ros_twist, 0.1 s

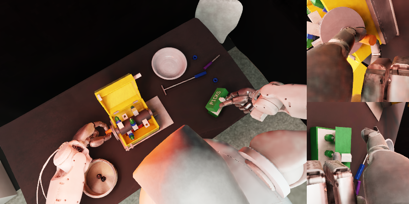R 189 -355 118, 19 75 -64, 1 65 76, 54, tips -60 -61 199, -57 -126 200, -28 -77 96, -8 -81 89, 10 -88 81. L 412 119 94, -30 -58 -76, 93 0 -37, 15, tips -49 81 192, -48 104 192, -29 79 95, -10 81 92, 9 87 81. Camera 188 45 1038, 22 -17 -96, -61 -79 0

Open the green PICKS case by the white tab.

right_twist: {linear: {x: 0.056, y: 0.015, z: 0.025}, angular: {x: 0.00, y: 0.00, z: 0.00}}
right_gripper: {position: 0.056}
right_thumb: {thumb_x: 0.000, thumb_y: 0.000, thumb_z: 0.000}
right_index: {index_x: 0.000, index_y: 0.000, index_z: 0.000}
right_middle: {middle_x: 0.000, middle_y: 0.000, middle_z: 0.000}
right_ring: {ring_x: 0.000, ring_y: 0.000, ring_z: 0.000}
right_little: {little_x: 0.000, little_y: 0.000, little_z: 0.000}
left_twist: {linear: {x: 0.000, y: 0.000, z: 0.000}, angular: {x: 0.00, y: 0.00, z: 0.00}}
left_gripper: {position: 0.000}
left_thumb: {thumb_x: 0.000, thumb_y: 0.000, thumb_z: 0.000}
left_index: {index_x: 0.000, index_y: 0.000, index_z: 0.000}
left_middle: {middle_x: 0.000, middle_y: 0.000, middle_z: 0.000}
left_ring: {ring_x: 0.000, ring_y: 0.000, ring_z: 0.000}
left_little: {little_x: 0.000, little_y: 0.000, little_z: 0.000}
